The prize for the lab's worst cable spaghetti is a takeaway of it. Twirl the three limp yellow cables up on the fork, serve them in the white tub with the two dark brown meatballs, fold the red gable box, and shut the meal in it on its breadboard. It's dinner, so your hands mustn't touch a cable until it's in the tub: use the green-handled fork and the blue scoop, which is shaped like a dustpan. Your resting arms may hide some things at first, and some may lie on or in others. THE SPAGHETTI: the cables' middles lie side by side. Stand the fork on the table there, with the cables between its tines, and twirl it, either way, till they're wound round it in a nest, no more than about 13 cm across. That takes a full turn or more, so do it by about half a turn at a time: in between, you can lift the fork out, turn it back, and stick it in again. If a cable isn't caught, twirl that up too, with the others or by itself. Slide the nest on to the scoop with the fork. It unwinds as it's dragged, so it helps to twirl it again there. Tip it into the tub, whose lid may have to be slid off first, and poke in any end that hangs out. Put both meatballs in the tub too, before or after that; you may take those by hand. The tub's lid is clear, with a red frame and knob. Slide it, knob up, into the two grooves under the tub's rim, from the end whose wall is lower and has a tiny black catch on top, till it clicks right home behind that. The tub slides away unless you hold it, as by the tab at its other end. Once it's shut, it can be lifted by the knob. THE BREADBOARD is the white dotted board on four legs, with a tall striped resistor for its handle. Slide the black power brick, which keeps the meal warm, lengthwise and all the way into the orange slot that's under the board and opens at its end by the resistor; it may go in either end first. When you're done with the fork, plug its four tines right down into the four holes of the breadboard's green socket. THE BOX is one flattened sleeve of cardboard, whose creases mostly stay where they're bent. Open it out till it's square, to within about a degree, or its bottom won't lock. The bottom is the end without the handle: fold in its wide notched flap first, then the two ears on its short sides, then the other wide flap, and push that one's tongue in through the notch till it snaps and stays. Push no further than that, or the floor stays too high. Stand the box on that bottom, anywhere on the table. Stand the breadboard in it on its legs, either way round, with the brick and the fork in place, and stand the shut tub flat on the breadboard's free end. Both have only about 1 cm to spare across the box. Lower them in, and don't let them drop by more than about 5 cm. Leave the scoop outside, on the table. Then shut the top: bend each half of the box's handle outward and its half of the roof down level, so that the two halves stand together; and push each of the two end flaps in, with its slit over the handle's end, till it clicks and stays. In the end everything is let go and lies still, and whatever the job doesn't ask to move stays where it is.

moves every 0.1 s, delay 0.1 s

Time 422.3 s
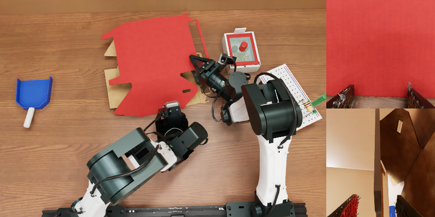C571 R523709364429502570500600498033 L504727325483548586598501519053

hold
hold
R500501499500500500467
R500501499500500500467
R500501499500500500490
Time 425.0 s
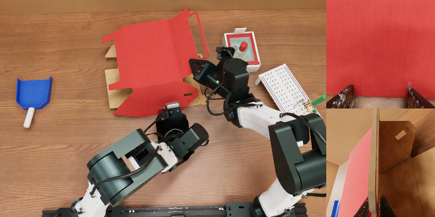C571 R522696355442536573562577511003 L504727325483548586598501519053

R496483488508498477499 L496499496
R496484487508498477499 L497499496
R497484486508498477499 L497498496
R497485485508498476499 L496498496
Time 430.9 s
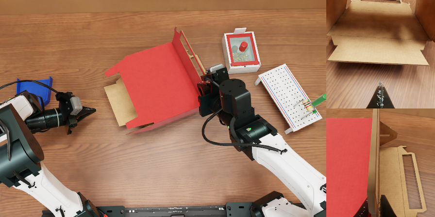C571 R528688332461555574591510541002 L446712320585540534538497408000

R511500504502502493499 L508487500504500494500
R511501504502502493499 L509487500504500494500
R511501504502502493499 L508487500504499494500
R511501504502502493499 L508487501504499494500
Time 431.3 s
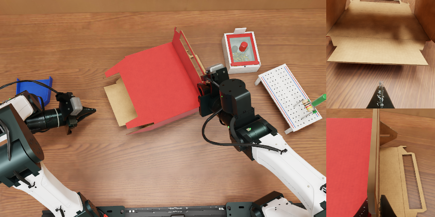C571 R528688332461555574591510541002 L447712320585540534538498407000

R511501504502502493499 L508487500504499494500
R511501504502502493499 L508487500504499494500
R511501504502502493499 L508487500504499494500
R511501504502502493499 L509487500504499494500
R511500504502502494499 L509487501504500494500
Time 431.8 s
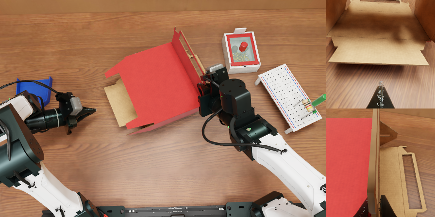C571 R528688331461555574591509541002 L446712320585540534538498407000

R510500505502503495499 L508488500504500495500
R510500504501503496499 L507489500504500495500
R510500504501503496499 L507489500503500495500
R510500505501503496499 L507489500503500496500
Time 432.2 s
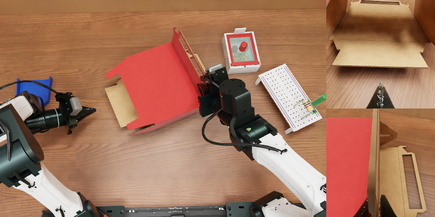C571 R528688332461555574590508542002 L447712320586539534538498407000

R510499505501503496499 L507490501503500496500
R510499504501503496499 L507490501503500496500
R510499505501504497499 L507490501503500496500
R510500505501504497499 L507490501503500496500
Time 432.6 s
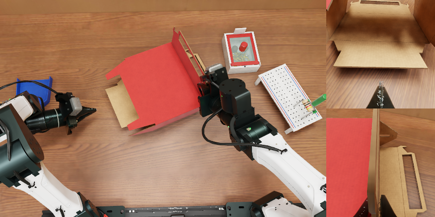C571 R528688332461555574590507542002 L447711320586538534538498407000

R510500505501504497499 L507490501503500496500
R510500504501504497499 L506491500502500496500
R510500504501504497499 L505493499501500497500
R510500504501504497499 L504495499
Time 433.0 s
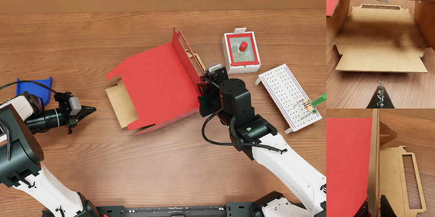C571 R528688332461555574590507542002 L447710320587535536539498408000

R510500504501504497499 L503497499
R510501504501504497499 L503497499
R510501504501504497499 L503497498
R509501504500504497499 L503498498
R510501504500504497499 L503498499
R509500504501504497499 L503498499
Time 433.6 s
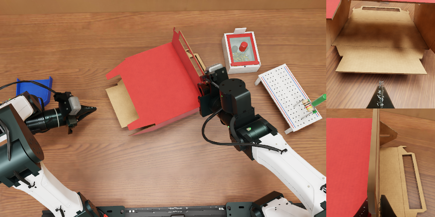C571 R528688332462555574591506542002 L447710320587534536539498408000

R508500504501503498499 L503498499
R508500504501503498499 L503498499
R508501503501503498499 L503498499
R509501503500503498499 L503498499
R509501503500503497499 L502498499
R508501503500503498499
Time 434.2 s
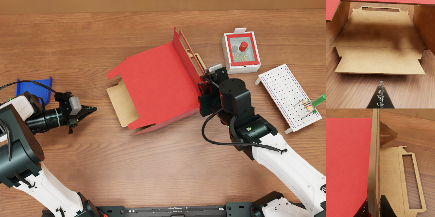C571 R528688332462556574591506542002 L448709320587534536538499408000

R507500504501503498499
R508500504501503498499
R508500503501503498499
R508501503500503498499
R507509499497502497499
R506517496495501496499
R505521494493501496499
R504526491492500496499
R501520497493500497499
